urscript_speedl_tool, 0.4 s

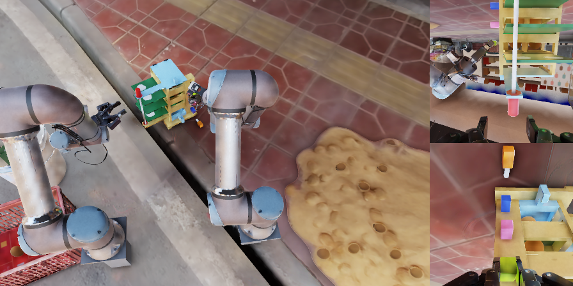R -28 1217 1031, -42 68 61, -82 0 -57, 21. L -359 1119 862, 80 -25 55, -57 0 82, 52. Camera 1546, 5 85 52, 100 -6 0

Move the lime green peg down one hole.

speedl(in_tool([-0.004, 0.001, 0.005, 0.00, 0.00, 0.00]), a=5) # right
rq_move(255) # right
speedl(in_tool([0.000, 0.000, 0.000, 0.00, 0.00, 0.00]), a=5) # left
rq_move(103) # left
